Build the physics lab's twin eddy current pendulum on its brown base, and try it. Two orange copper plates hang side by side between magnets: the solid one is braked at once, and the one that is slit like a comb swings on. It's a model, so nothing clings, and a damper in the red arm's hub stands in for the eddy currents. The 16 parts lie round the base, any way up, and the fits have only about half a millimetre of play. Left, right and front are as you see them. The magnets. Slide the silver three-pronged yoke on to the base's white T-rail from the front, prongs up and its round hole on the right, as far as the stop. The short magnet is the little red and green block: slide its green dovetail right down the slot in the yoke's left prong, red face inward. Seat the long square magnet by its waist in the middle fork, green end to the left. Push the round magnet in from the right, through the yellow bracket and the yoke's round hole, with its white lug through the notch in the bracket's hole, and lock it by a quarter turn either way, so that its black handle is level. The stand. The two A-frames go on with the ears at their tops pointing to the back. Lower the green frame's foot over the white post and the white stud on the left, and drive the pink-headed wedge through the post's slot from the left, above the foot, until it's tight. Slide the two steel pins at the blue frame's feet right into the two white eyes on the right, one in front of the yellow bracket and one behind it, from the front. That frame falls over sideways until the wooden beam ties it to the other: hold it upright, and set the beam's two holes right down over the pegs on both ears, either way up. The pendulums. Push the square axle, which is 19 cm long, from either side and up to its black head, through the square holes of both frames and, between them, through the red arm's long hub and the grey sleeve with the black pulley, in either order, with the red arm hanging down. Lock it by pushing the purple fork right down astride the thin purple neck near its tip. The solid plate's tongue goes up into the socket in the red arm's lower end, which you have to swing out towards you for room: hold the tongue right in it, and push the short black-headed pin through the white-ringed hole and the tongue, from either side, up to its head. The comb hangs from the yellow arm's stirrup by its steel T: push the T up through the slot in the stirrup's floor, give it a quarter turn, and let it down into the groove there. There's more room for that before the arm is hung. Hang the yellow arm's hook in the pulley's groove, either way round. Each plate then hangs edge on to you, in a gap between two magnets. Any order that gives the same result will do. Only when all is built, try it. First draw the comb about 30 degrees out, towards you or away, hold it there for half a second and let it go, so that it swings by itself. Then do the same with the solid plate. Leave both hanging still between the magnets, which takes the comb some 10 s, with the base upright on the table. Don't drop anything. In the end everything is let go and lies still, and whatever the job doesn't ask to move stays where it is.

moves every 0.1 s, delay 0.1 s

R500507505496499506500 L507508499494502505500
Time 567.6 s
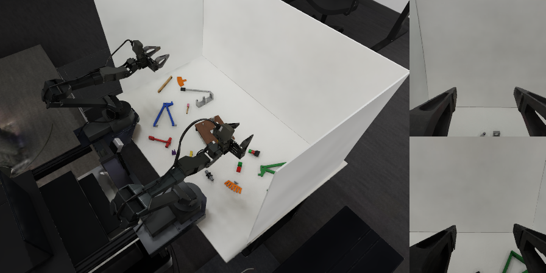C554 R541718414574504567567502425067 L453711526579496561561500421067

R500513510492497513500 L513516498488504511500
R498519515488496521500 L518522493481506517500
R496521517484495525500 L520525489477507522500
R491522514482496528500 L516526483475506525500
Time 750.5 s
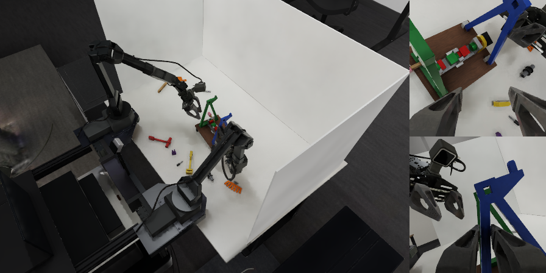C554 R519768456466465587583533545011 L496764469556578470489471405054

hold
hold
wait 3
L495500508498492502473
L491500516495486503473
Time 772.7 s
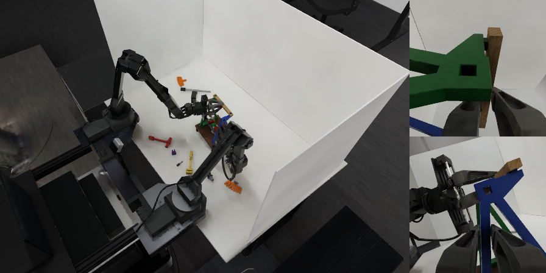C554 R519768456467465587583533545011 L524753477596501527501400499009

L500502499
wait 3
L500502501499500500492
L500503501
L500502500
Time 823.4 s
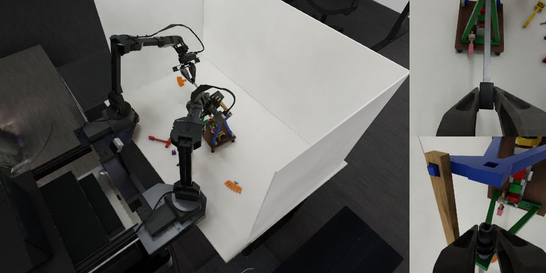C554 R513759476531583547427552455014 L486758521535574443416499446015

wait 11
R499499502501501500490
R499498502
R499498502
R500498502
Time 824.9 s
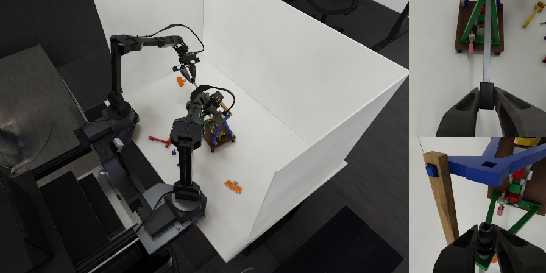C554 R513759476531583546427552456014 L486758521535574443416499446015

R499498502
R499498502
R499498502
R499498502
R499498502
R499498502
R499498502
R499498502
R499498502
R499498502
R499498502
R499498502
R499498502
R499498503
R499498503
R499498503
R500498503
R500498503
R500498503
R500498503
R500498503
R500498503
R500498503
R500498503
R500498503
R500498503
R500498503
R500498503
R500498503
R500498503
R500498503 L501500500
R500498503
R500498503 L502500499
R500498503 L502500498
R500498503 L503500497
R500498503 L503500496
R500498503 L504500495
R500498503 L504500494
R500498503 L504500494
R500498503 L504500494
R500498503 L504499494
R500498503 L504500494
R500498503 L504500494
R500498503 L504499494
R500498503 L504499494
R500498503 L503499494
R500498503 L503499494
R500498503 L503500494
R500498503 L504500494
R500498503 L504500494
R500498503 L503499494
R500498503 L502500497
R500498503 L501502500
R500498503 L502501500
R500498503 L502500500501501500490
R500498503 L503498500
R500498503 L502497499501500501490
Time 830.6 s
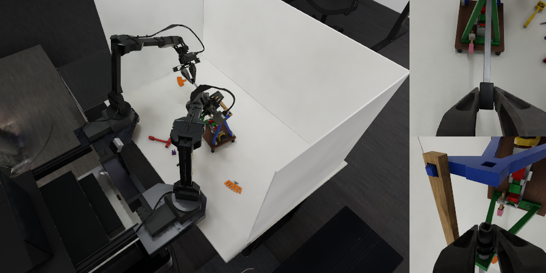C554 R513759476532583546427552456014 L486759521535574443416499446015

R500497503 L501498498500499500490
R500497503 L500498498
R500498503 L501499498
R500498503 L501500497500500498490
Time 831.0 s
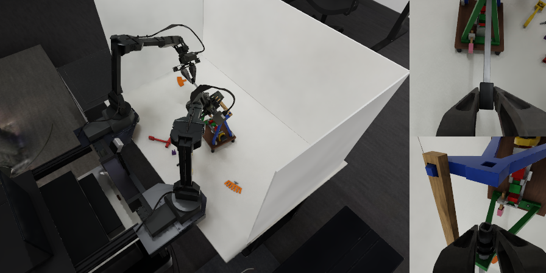C554 R513759476532583546427552456014 L486759521535574443416498446015

R500497503 L501500498
R500498503 L503500498500501500490
R500498503 L503499498
R500498503 L504497498
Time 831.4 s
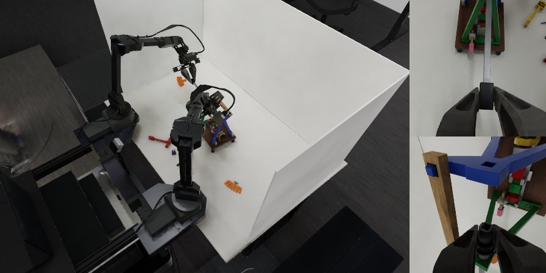C554 R513759476532583546427552456014 L486759521535574443416499446015

R500498503 L503496498501500499490
R500498503 L503495497
R500498503 L501497496
R500498503 L500497495500499499490
R500498503 L501498495
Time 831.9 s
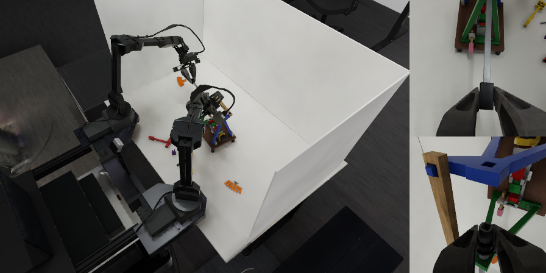C554 R513759476532583546427552456014 L486759521535574443416498446015

R500498503 L503498497
R500498503 L503497497
R500498503 L503497497
R500498503 L503497497
R500498503 L503497497
R500498503 L503497497
R500498503 L503497497
R500498503 L503497497
R499498503 L503497497
R499498503 L503497497
R499498503 L503497497
R499498503 L503497497
R499498503 L503497497
R499498503 L503497497
R499498503 L501497499501501500490
R499498503 L500497502502500500490
R499498503 L500497502
R499498503 L500497502
R499498503 L500497501
R499498503 L500497501
R499498503 L500497501
R499498503 L500498501
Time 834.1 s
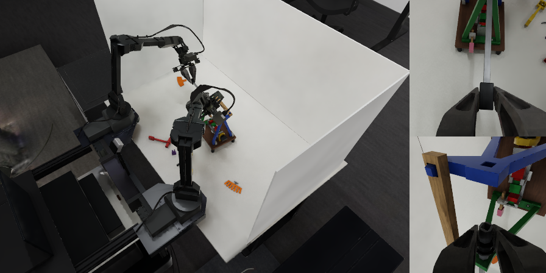C554 R513759476532583546427552456014 L486759521535575444416499446015

R499498503 L500498501
R499498503 L500499501
R499498503
R499498503
R499498503
R499498503
R499498503
R499498503500500500490
R499498503
R499498503
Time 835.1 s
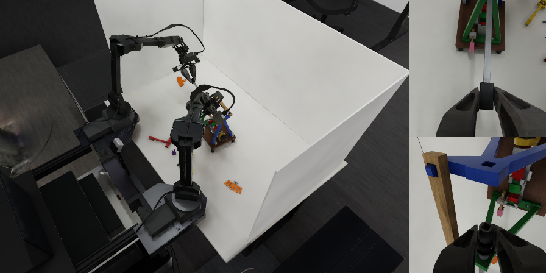C554 R513759476532583545427552456014 L486758521535575445416499446015

R499498503
R499498503
R499498503
R500498503
R499498503
R499498503
R499498503
R500498503
R500498503
R499498503
R499498503
R500498503
R499498503
R499498503
R500498503
R500498503
R499498503501500499490
R499498503
R500498503
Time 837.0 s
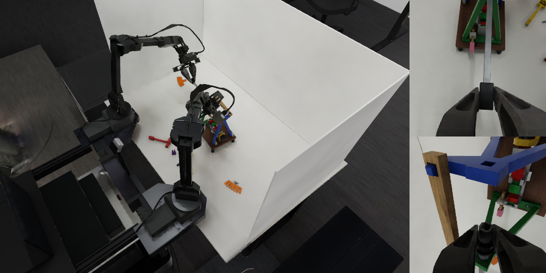C554 R513759476532583545426552457014 L486758521535575445416499446015

R499498503
R499498503
R499498503
R499498503
R499498503
R499498503
R499498503
R499498503
R499498503
R499498503
R499498503
R499498503
R499498503
R499498503
R499499503
R499499503
R499499503
R499499503
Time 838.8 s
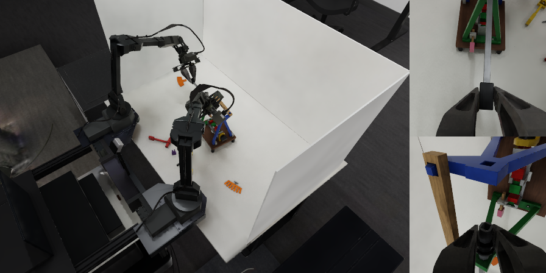C554 R513759476533583545427552457014 L486758521535576445416500446015

R499498503
R499498503
R499498503
R499498503
R499498503
R499498503
R499498503
R499498503
R499498503
R499498503
R499498503
R499498503
R499498503
R499499503
R499499503
R499499503
R499499503
R499499503
R499499503
R499499503
R499499503
R499499503
R499499503
R499499503
R499499503
R499499503
R499499503
R499499503
R499499503
R499499503
R499499503
R499499503 L500500500
R499499503 L501500499
R499499503 L501500498
R499499503 L501500497
R499499503 L502500496
R499499503 L502500495
R499499503 L503500494
R499499503 L502500493
R499499503 L502500494
R499499503 L502500494
R499499503 L502501493
R499499503 L502501493
R499499503 L502500494
R499499503 L502501494
R499499503 L502500494
R499499503 L502500494
R499499503 L502500494
R499499503 L502500494
R499499503 L502500494
R499499503 L502500494
R499499503 L501501497
R499499503 L499502499
R499498503 L500502499
R499498503 L501501500500500500490
R499498503 L501501499500499501490
R499498503 L501499499
R499498503 L500499498
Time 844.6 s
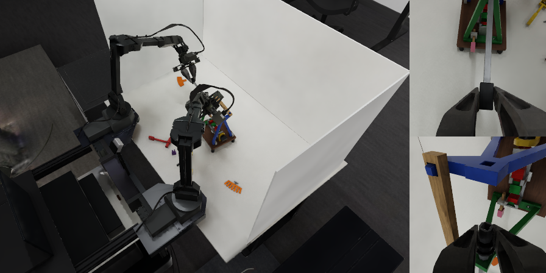C554 R513759476533583545427552457014 L486758521536576445416500445015

R499498503 L499500498499499501490
R499498503 L499501497499500500490
R499498503 L499502497
R499498503 L500503498
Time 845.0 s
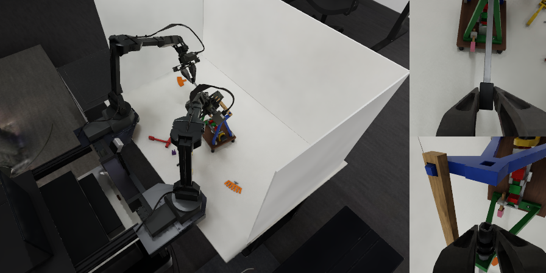C554 R513759476533583545427552457014 L486758521536576446417500445015

R499498503 L502504498499501500490
R499498503 L503502499
R499498503 L503501499
R499498503 L503500498
R499498503 L502499497500500500490
R499498503 L501500496
R499498503 L499501495498500500490
R499498503 L501501496
R499498503 L503502497
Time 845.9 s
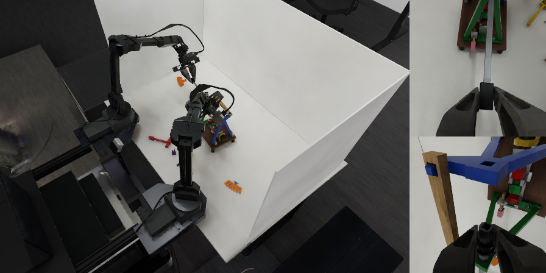C554 R513759476533583545427552457014 L486758521536576446417500444015

R499498503 L502502497
R499498503 L502502497
R499498503 L502502497
R499498503 L502502497
R499498503 L502502497
R499498503 L502502497
R499498503 L502502497
R499498503 L502502497
R499498503 L502502497
R499498503 L502502497
R499498503 L502502497
R499498503 L502502497
R499498503 L502502497
R499498503 L501502499
R499498503 L500501501
R499498503 L500501501
R499498503 L500502502
R499498503 L500502501
R499498503 L500502501
R499498503 L500502501
R499498503 L500502501
R499498503
R499498503
R499498503
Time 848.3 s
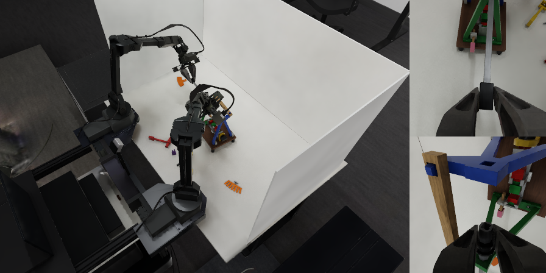C554 R513759476533583545427552457014 L486758521536575445417499444015

R499498503
R499498503
R499498503
R499498503
R499498503500500498490
R500498503500500496490
R500498503500500497490
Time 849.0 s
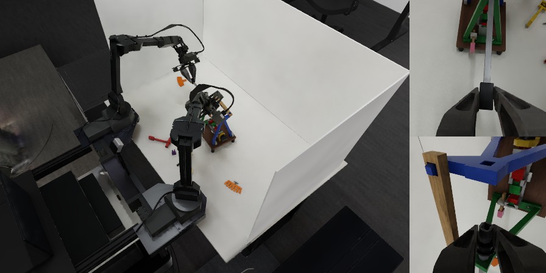C554 R513759476534583544427553457014 L486758521536575445417499444015

R500499503
R499499503
R500499502
R499499502
R499499502
R499499503
R499499502
R499499502
R499499502
R499499502
R499499502
R499499502
R499499502
R499499502
R499499502
R499498503
R500498503500500499490
R500498503
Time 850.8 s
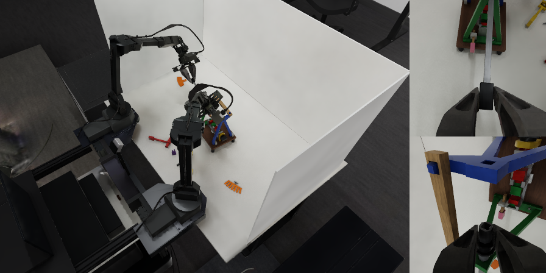C554 R513759476536583543428554457014 L486758521536575445417499444015

R500498503
R500498503
R500498503
R500498503
R500498503
R500498503
R500498503
R500498503
R500498503
R500498503
R500498503
R500498503
R500498503
R500498503
R500498503
R500498503
R500498503
R500498503
R500498503
R499498503
R499498503
R499498503
R499498503
R499498503
R500498503
R499498503
R499498503
R499498503
R499498503
R500498503
R500498503
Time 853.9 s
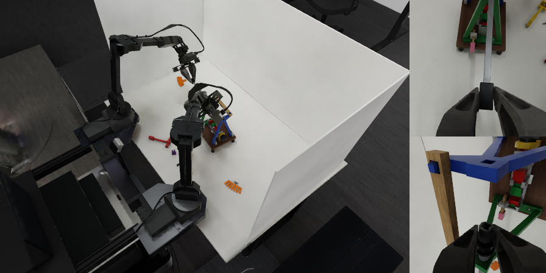C554 R513759476537583543428554457014 L486758521536575445417499444015

R500498503
R500498503
R500498503
R500498503
R500498503
R500498503
R500498502
R500498503
R500498503
R500498503
R500498503
R500498502
R500498503
R499498503
R500498502
R499498502
R499497503
R499497503
R499498503
R499498503
R499498503
R499498503
R499498503
R499498503
R499498503
R499498503
R499498503
R499498503
R499498503
R499498503
R499498503
R499498503
R499498503
R499498503
R499498503
R499498503
R499498503 L501500499
R499498503 L502500498
R499498503 L502500497
R499498503 L503500497
R499498503 L503500495
R499498503 L503499494
R499498503 L503499495
R499498503 L503499495
R499498503 L503499495
R499498503 L503499495
R499498503 L503499494
R499498503 L503499495
R499498503 L503499495
R499498503 L503499495
R499498503 L503499495
R499498503 L503499495
R499498503 L503499495
R499498503 L503499495
R499498503 L502499494
R499498503 L501500497
R499498503 L499501500
R499498503 L500501500
R499498503 L502501501501500500490
R499498503 L502499500
R499498503 L501498500501499501490
R499498503 L500498499
R499498503 L499497498500499500490
R499498503 L499498498
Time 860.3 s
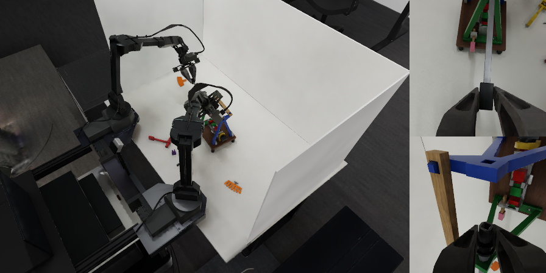C554 R513759476537583543428554457014 L486759521536576445417498444015

R499498503 L499500497500500498490
R499498503 L500501498
R499498503 L502501499500501500490
R499498503 L503499500
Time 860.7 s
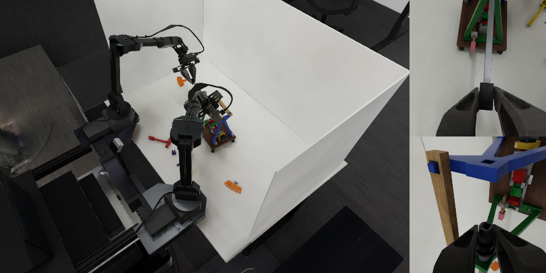C554 R513759476537583542428554457014 L486759521536576446417500444015

R499498503 L504497500
R499498503 L503496499500500500490
R499498503 L502495498501499499490
R499498503 L501496497500499499490
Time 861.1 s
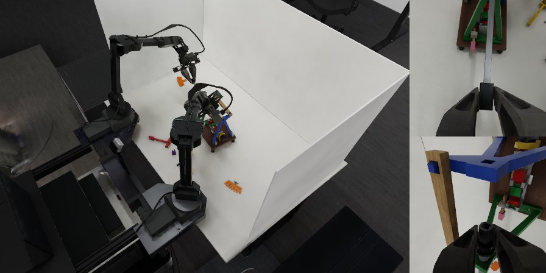C554 R513759476537583542428554457014 L486759521536576446417499444015

R499498503 L499497495
R499498503 L500497496
R499498503 L503498497
R499498503 L503498497
R499498503 L503498497
